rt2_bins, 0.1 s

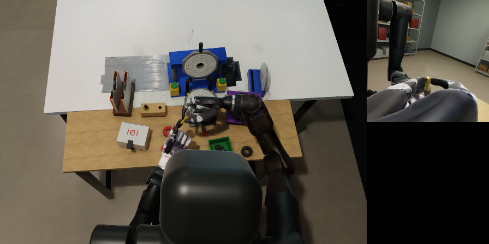R 387 52 258, -71 71 -5, 69 70 21, 6, tips -19 91 179, -20 120 189, -27 87 128, -44 92 126, -64 97 121. L 383 70 223, 30 -20 93, 91 -24 -35, 32, tips -2 101 164, -4 156 169, 13 111 115, 30 104 112, 46 110 111. Camera -16 42 1180, 40 1 -92, 5 -100 1

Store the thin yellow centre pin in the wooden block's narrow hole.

0 128 128 128 128 128 128 255 128 128 128 128 128 128 128 128 128 128 128 128 128 128 128 128 128 128 128 128 128 176 128 128 128 128 128 128 128 128 128 128 128 128 128 128 128
